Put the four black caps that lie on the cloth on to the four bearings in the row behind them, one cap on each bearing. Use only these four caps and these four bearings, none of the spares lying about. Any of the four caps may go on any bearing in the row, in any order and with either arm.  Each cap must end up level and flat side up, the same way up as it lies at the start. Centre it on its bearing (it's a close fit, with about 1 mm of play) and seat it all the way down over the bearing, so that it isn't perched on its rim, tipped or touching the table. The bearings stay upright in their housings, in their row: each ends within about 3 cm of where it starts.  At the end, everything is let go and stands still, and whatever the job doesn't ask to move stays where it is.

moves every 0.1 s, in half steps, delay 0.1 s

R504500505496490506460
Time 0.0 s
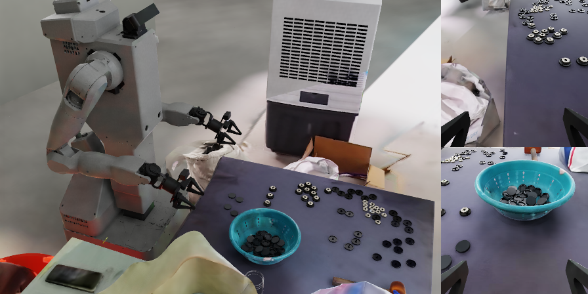C534 R476791583587537468466501406089e328779641 L519793697586538466463502407089e369779748

R509498512492482512460 L499506503
R517498517482468520471 L497506503
R524494519477458524492 L499506503
R532492529475450529500 L499506503
R538492533471448530500e528494319 L499504503
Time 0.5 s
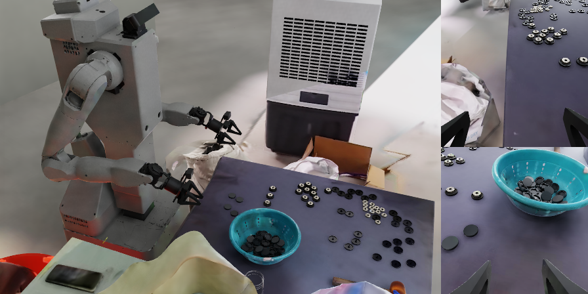C534 R478793586586547482485490402046e328779626 L519793697586538466463502407089e369779748

R548494542470444533500e552488308 L498504501
R552496549467440536500e575480297
R557498549465438539500e600470287
R559502548464436539500e622458283
R562506545460434541500e644446286
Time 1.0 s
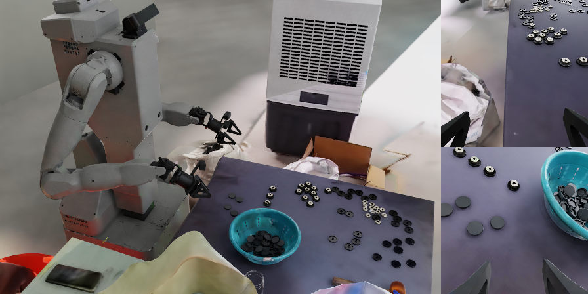C534 R486793597579562503522476405047e337778597 L519793697586538466463502407089e369779748

R564508544459432543500e666434292
R564518546456428547500e687422299
R567524547453422550500e710410308
R567538543448416556500e729398320
R567550541443410560500e748390334
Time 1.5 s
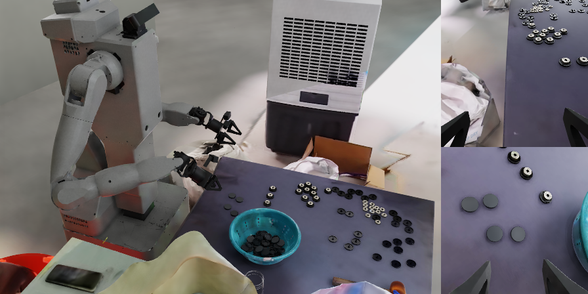C534 R495794607566573516552470420047e354774576 L519793697586538466463502407089e369779748

R563568530439404566500e757384348
R557584521434398570500e763380365
R548596508429392574500e767376380
R540604492424384578500e768374395
R529608476420380582500e768372412
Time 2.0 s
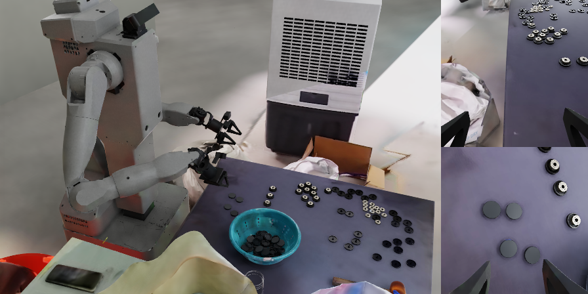C534 R500799617551583524575472440047e372769566 L519793697586538466463502407089e369779748

R521608460414374584500e769370425
R516604447415380581500e755374438
R511598434414384579500e740378450
R509592426422400570500e711388459
R508584420429414561500e682402468
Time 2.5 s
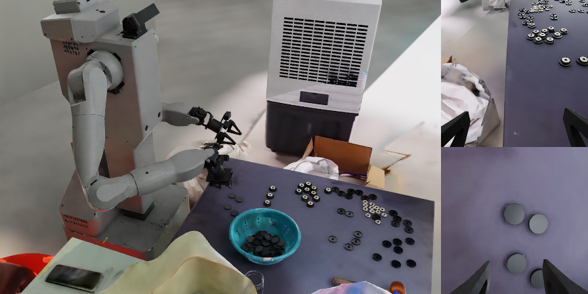C534 R502809623528593524593479471047e391763560 L519793697586538466463502407089e369779748

R508572420436430552500e653414475
R508560420445446542500e623426480
R510540426456460530500e594440484
R514522439469472520500e566456488
R515504460482486509500e538472492
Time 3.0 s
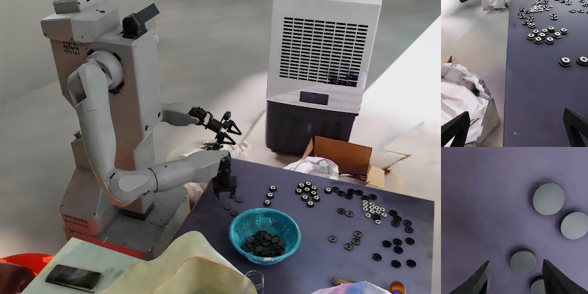C534 R502820616502600505600498504047e408754557 L519793697586538466463502407089e369779748

R511494485494496500500
R504494499
hold
R494504500
R496502501
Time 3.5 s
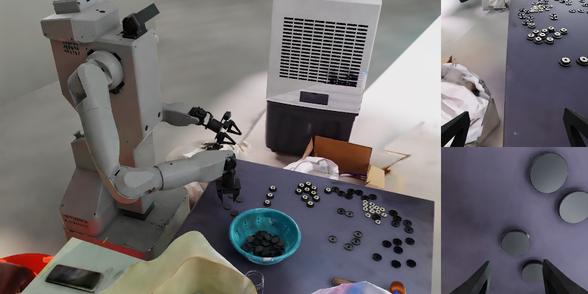C534 R504819612500600500600500508047e412751556 L519793697586538466463502407089e369779748

hold
hold
Re511476485
Re526454473
R502494493e534438466
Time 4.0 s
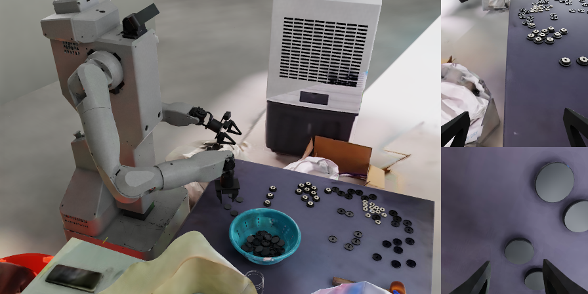C534 R502822615498600500600502509047e413749556 L519793697586538466463502407089e369779748

R520482484e539430466
R514486486e534438472
R500498496
R487512500
R479520501
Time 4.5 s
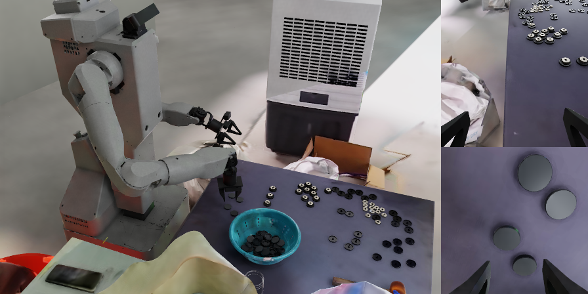C534 R506817613502600500600498509047e419739551 L519793697586538466463502407089e369779748

R491508499
R503498497
R509492496
R504496499
R496504501
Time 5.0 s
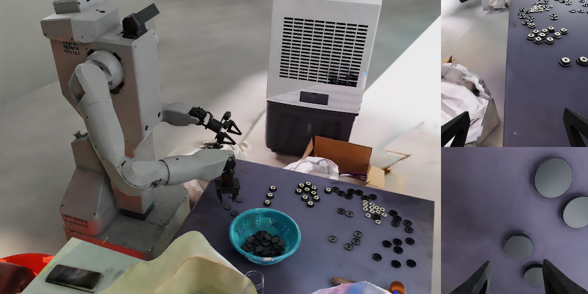C534 R504819613500600500600500509047e420738550 L519793697586538466463502407089e369779748

R496504501
R496504501
hold
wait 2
R500510500
R500520500
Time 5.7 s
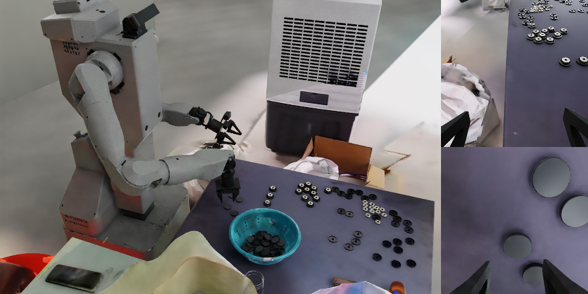C534 R504819613500600500600500509047e420738550 L519793697586538466463502407089e369779748

R501518502
R498520501
R498518507
R501516508
R500518506
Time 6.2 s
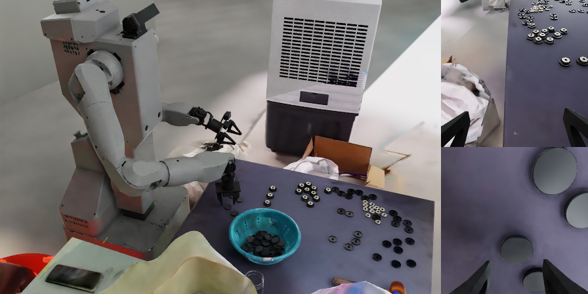C534 R504823612500600499600500508047e419739551 L519793697586538466463502407089e369779748

R500518506
R500514504
R498510505
R500508506
R502506506
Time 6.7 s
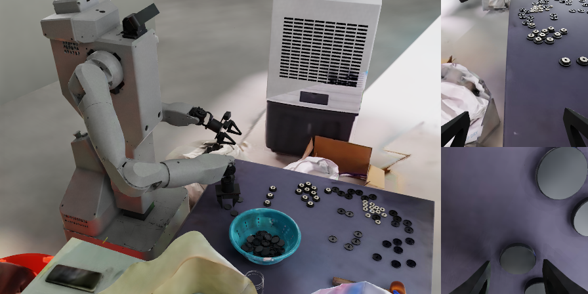C534 R504826612500600500600500508047e419740552 L519793697586538466463502407089e369779748

R500504506
R500502506
R500502504
R500502504
R500502504
R500502504
hold
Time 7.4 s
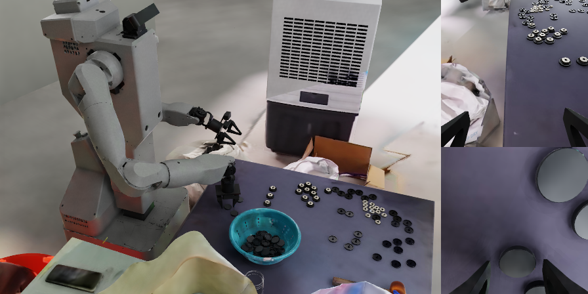C534 R504826612500600500600500508047e420741552 L519793697586538466463502407089e369779748

hold
hold
hold
R500500500500500500478
R500500500500500500479
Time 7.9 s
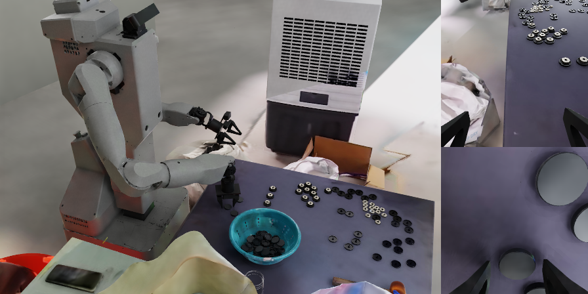C534 R504826613500600500600500508043e420741552 L519793697586538466463502407089e369779748

R500500500500500500488
R500500500500500500495
R499500498500500500494
R500500500500500500494
R502482499500500500505
R502466499
R534450511502500499500
R566440522504498500500
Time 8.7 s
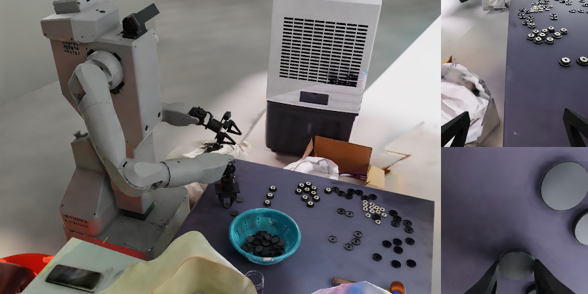C534 R503825614499600500600501510032e421740553 L519793697586538466463502407089e369779748

R589448526506498498500
R588458540507494497500
R574474538508494499500
R547484523
R546490521505498502500
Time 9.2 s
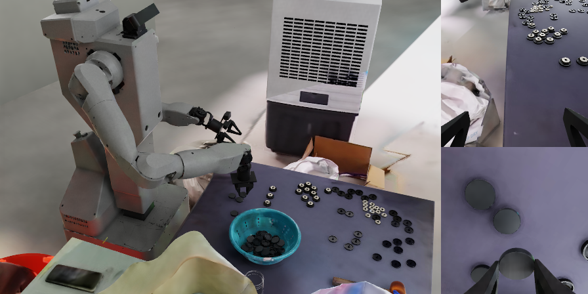C534 R522815620501600505599499512032e433738559 L519793697586538466463502407089e369779748

R557488526505496502500
R573488530507496502500
R554482531506496500500
R556482530506496500500
R560490529505496502500
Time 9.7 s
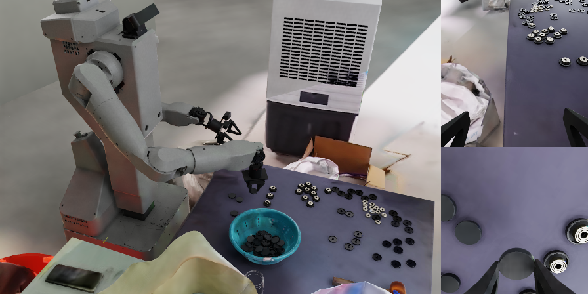C534 R534814626498599510599500515032e442738569 L519793697586538466463502407089e369779748

R573494524504496500500
R552490530504496500500
R551492534506496500500
R558496529509496501500
R560500524507496502500
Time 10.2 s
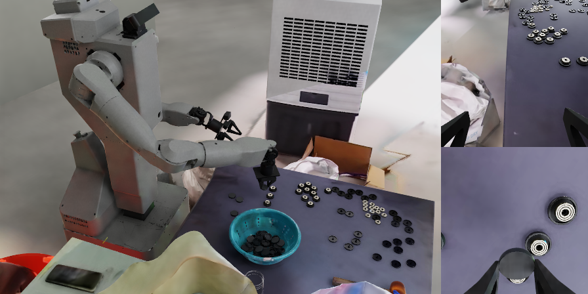C534 R546814631497599514598501519032e451737580 L519793697586538466463502407089e369779748

R537494520
R529502521504498499500
R526510518504498500500
R524514506
R513510512
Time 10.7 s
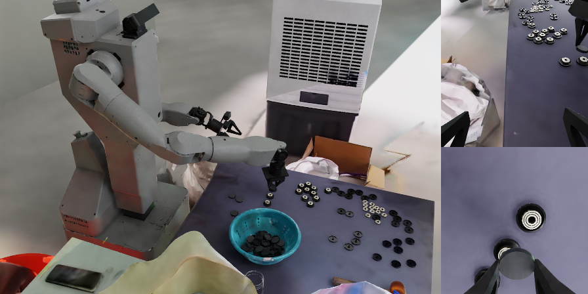C534 R555816634495598517598501521032e457736592 L519793697586538466463502407089e369779748

R506510515
R502506512
R501506508
R500508506
R498512507
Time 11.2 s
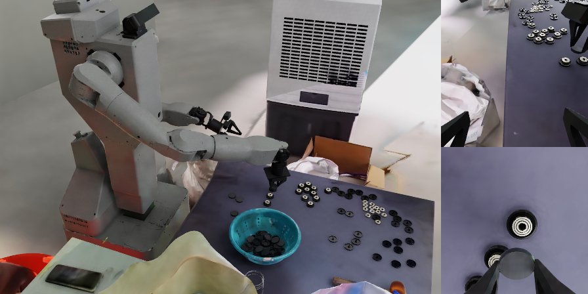C534 R557818636496598518598501521032e459736596 L519793697586538466463502407089e369779748

R497512510
R499508509
R498508507
R500504504
hold
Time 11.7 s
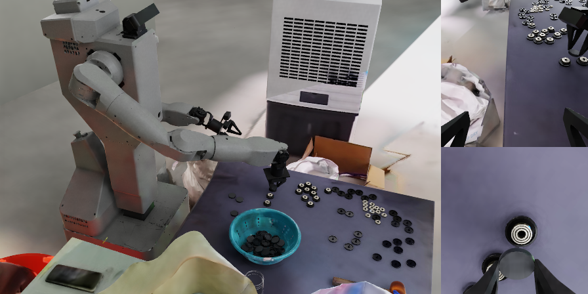C534 R557820637496598518598500521032e459737597 L519793697586538466463502407089e369779748

hold
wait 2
R501504508
R502510516
R501514521
R500514522
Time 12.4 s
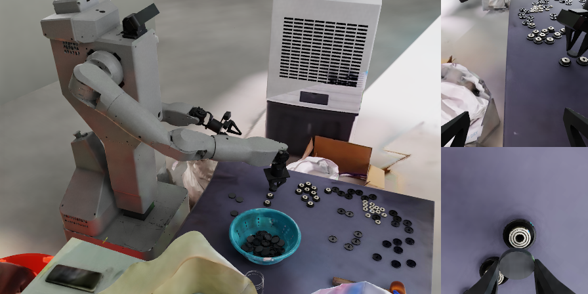C534 R557821639496598518598500521032e459738599 L519793697586538466463502407089e369779748

R499512515
R499508509
R498506507
R498504505
R498504505
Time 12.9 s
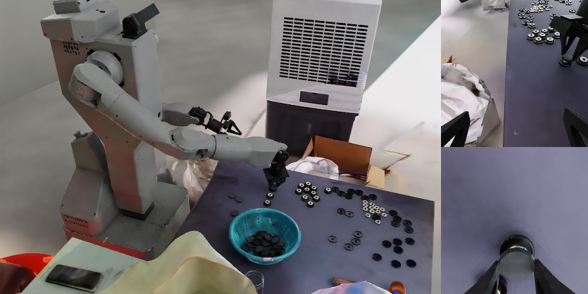C534 R557823642496598518598500521032e459738602 L519793697586538466463502407089e369779748

R498502505
R498504507
R500504506
R498506507
R498506505497500499500
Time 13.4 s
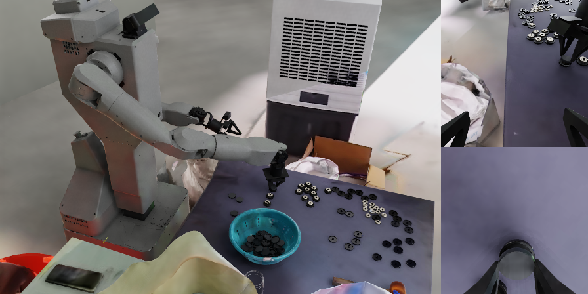C534 R557824643496598518598500521032e460739602 L519793697586538466463502407089e369779748

R498506501488500496500
R499506498477500496500
R500504500474500495500
R499502503476500494500
R498502501488500496500
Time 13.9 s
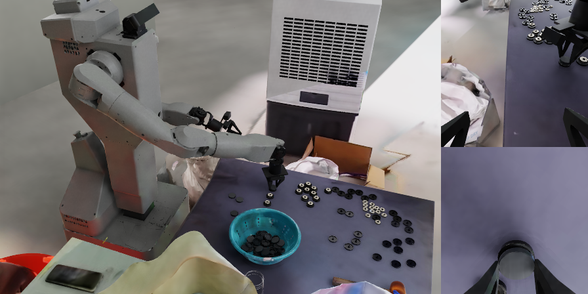C534 R557825643499600504598500521032e460738604 L519793697586538466463502407089e369779748

hold
hold
hold
hold
R497502499500500500516
R498502501500500500516
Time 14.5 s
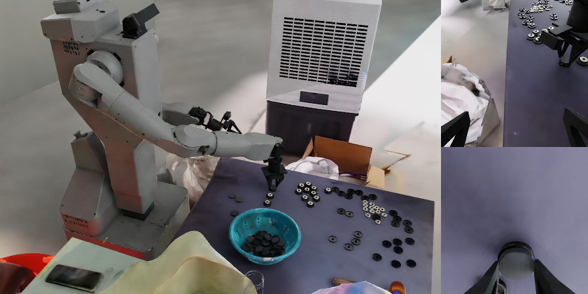C534 R557825643500600500598500522033e460738604 L519793697586538466463502407089e369779748

R500502500500500500512
hold
hold
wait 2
R499482498
R499464498
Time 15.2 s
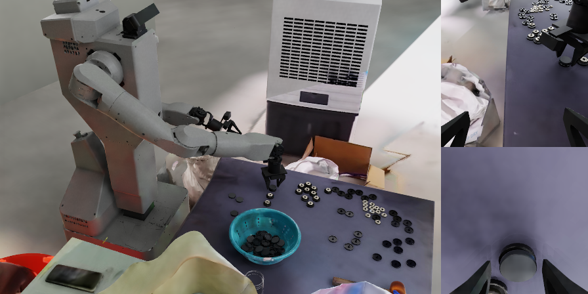C534 R556825643500600500598500522046e460738603 L519793697586538466463502407089e369779748

R475456490
R454454479
R443460468
R436476460
R431486464
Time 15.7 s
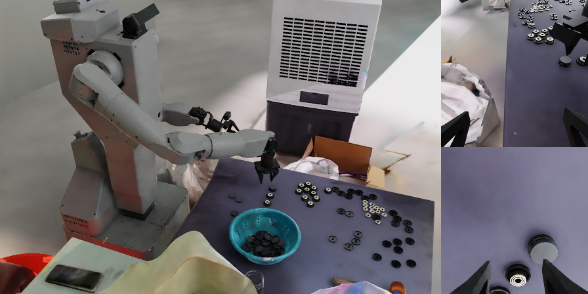C534 R547817643501600501597499522046e456737589 L519793697586538466463502407089e369779748

R426490468
R448492477
R442500477
R433504476
R421500478
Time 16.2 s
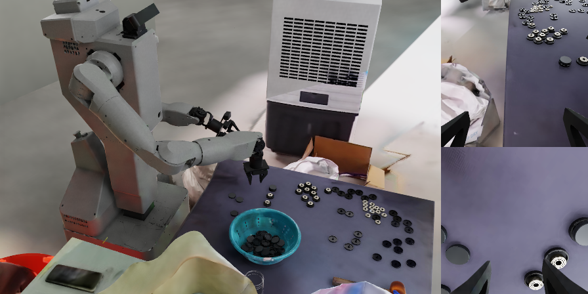C534 R534813637502600501598498522046e447737574 L519793697586538466463502407089e369779748

R443506474
R445510472
R441510475
R436508483
R455512483
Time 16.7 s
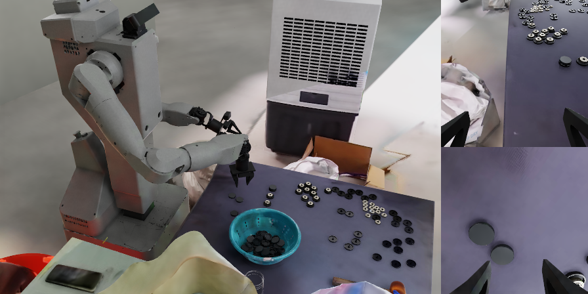C534 R519814633501600501598499522046e438737564 L519793697586538466463502407089e369779748

R471516485
R479518489
R476518492
R482514492
R490514497
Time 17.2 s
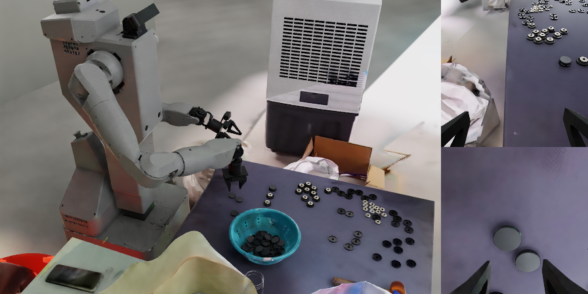C534 R512818631500600501598499522046e433739560 L519793697586538466463502407089e369779748

R496514501
R498514505e495518510
R497512503e493518509
R492518507
R495514510
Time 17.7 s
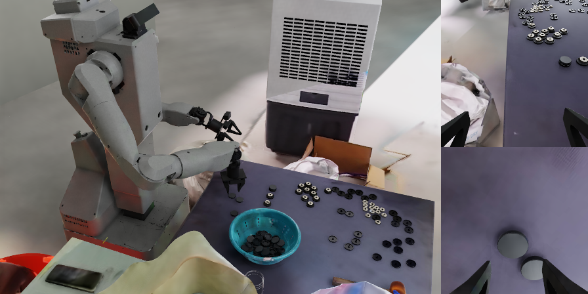C534 R510821631501600500598499522046e431741561 L519793697586538466463502407089e369779748

R501508508
R500504506
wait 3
R498508501
R497512499
R497514497
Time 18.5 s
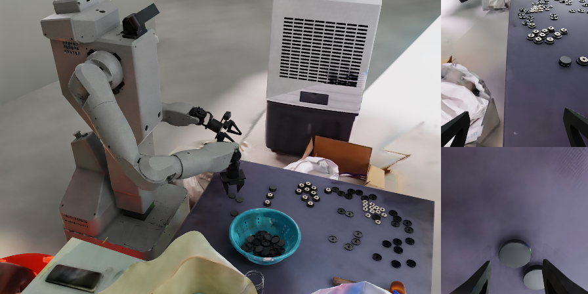C534 R510823632500600500598500522046e431743562 L519793697586538466463502407089e369779748

R499514498
R499514498
R500512500
R501508502
R501508502
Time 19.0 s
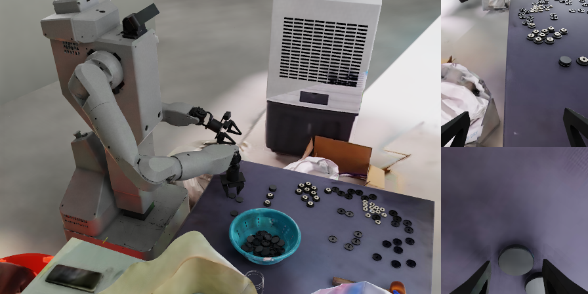C534 R510826631500600500598500521046e430744562 L519793697586538466463502407089e369779748

R501504502
hold
hold
hold
R500500500500498500479
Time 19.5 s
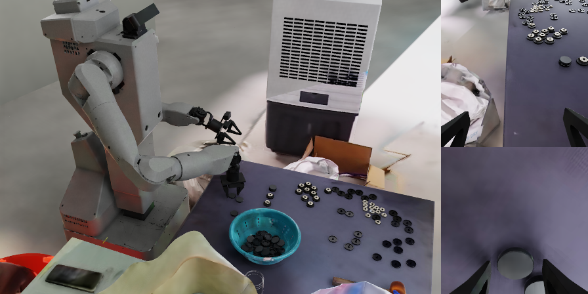C534 R510827631500600500598500521046e430744563 L519793697586538466463502407089e369779748

R500500500500500500479
R500500500500500500488
R502500499500500500494
R502500499500500500494
R500500500500500500494
R500484500500500500504
R502466499
R533448492503502501500
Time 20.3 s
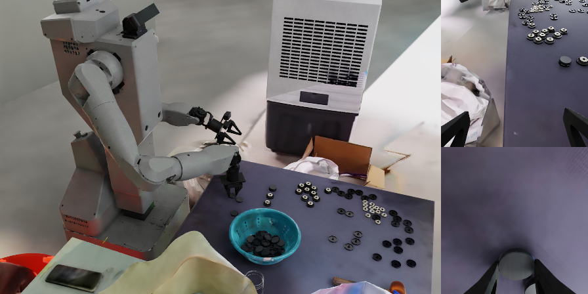C534 R509826632500600500598500522032e431744563 L519793697586538466463502407089e369779748

R565436484504502500500
R590444477506504498500
R587460482506504500500
R574476492510502503500
R544488496505500502500
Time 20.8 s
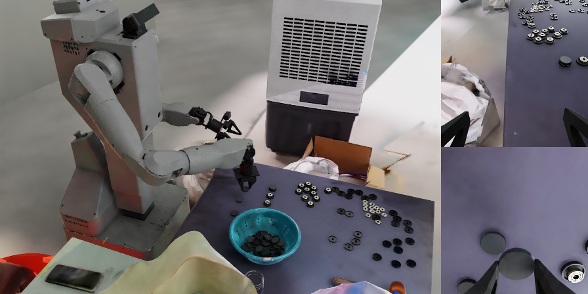C534 R526814628501600505598498520032e438739565 L519793697586538466463502407089e369779748

R545494494505502502500
R558492489508502504500
R575492489510502503500
R555486494506502500500
R555490494506502500500
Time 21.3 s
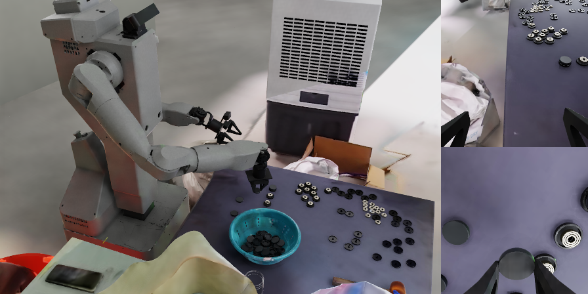C534 R538814625498599511598500518032e444738572 L519793697586538466463502407089e369779748

R558498495509502501500
R561502492507504502500
R536498499
R529504502504502500500
R525512499507500502500
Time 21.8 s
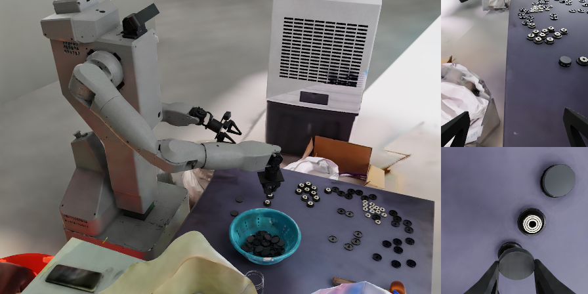C534 R549814624497599516599501516032e451737580 L519793697586538466463502407089e369779748

R525516497
R512516504
R504514511
R500510511
R499508509
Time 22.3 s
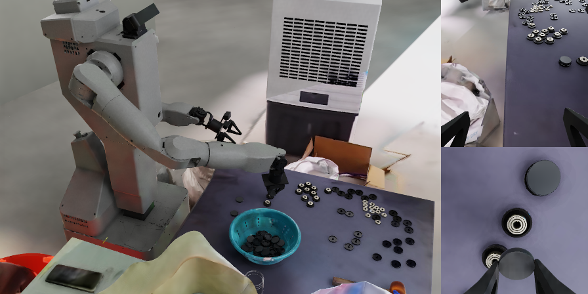C534 R553817624497598518599500516032e454737586 L519793697586538466463502407089e369779748

R498510507
R496514506
R496514508
R496512508
R498510507
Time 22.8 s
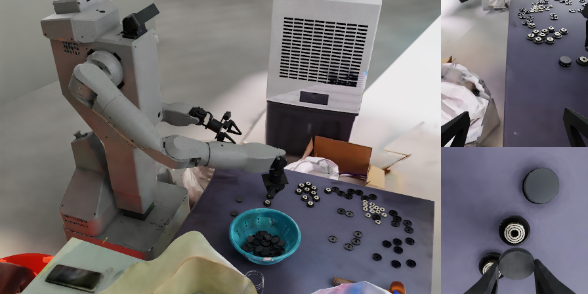C534 R554819625497598519599500516032e454738587 L519793697586538466463502407089e369779748

R499506503
R498504501
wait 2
R496508506
R493514511
R492518514
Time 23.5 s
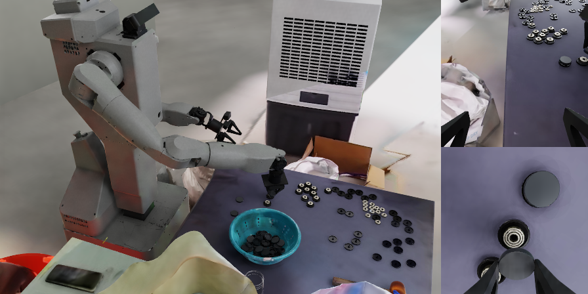C534 R554820626497598519599500516032e454739588 L519793697586538466463502407089e369779748

R493518515
R495512510
R496508508
R498506505
R498506505
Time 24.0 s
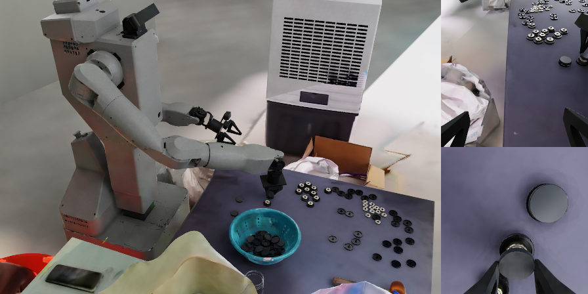C534 R552823629497598519599500516032e454740589 L519793697586538466463502407089e369779748

R496506508
R498504507
R498504505
R498504505
R499506503
